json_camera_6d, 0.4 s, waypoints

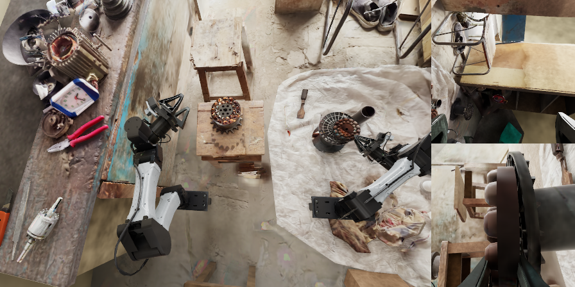R 695 -26 1085, -60 -68 41, 27 32 91, 22. L -114 -138 769, 65 -73 20, -12 -36 -93, 84. Camera 945, -18 -26 -95
{"right": {"position": [0.695, -0.026, 1.085], "rotation": [0.751, -0.661, 0.008, 0.268, 0.315, 0.910], "gripper": 0.022}, "left": {"position": [-0.114, -0.138, 0.769], "rotation": [-0.751, -0.578, 0.320, -0.119, -0.358, -0.926], "gripper": 0.084}}

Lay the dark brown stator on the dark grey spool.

{"right": {"position": [0.682, -0.006, 1.102], "rotation": [0.730, -0.682, 0.053, 0.267, 0.355, 0.896], "gripper": 0.065}, "left": {"position": [-0.114, -0.138, 0.769], "rotation": [-0.751, -0.578, 0.320, -0.119, -0.357, -0.926], "gripper": 0.084}}
